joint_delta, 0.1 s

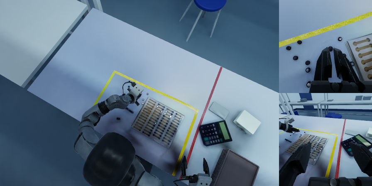R joints 15 -16 -71 -39 24 49 81, 168 -276 197, 88 40 -25, 39 -92 -7, 80. L joints -37 37 -25 -4 -61 56 30, 357 105 34, 68 -19 -71, -28 -96 -1, 9. Camera 104 -38 964, 26 15 -95, 50 -87 0

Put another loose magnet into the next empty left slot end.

L458429427477504536516495
